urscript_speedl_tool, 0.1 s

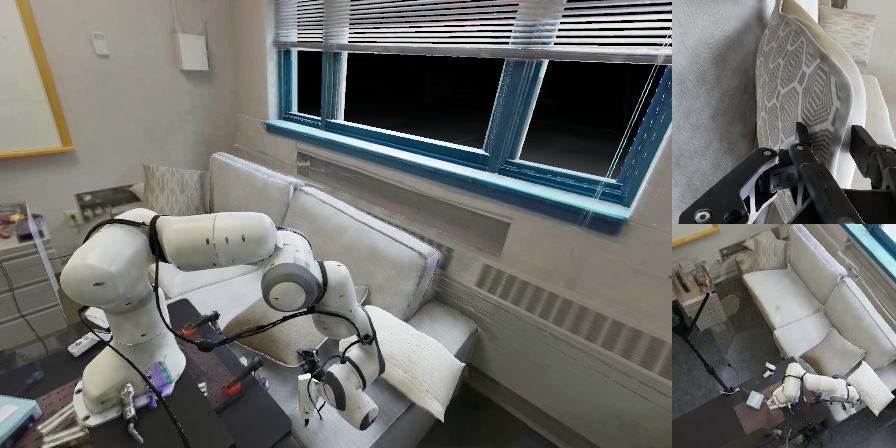R -75 905 799, -60 25 76, -5 -96 27, 32. Camera 1058, 2 44 90, 100 -5 0

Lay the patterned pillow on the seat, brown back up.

speedl(in_tool([0.000, 0.000, 0.000, 0.00, 0.00, 0.00]), a=5)
rq_move(251)
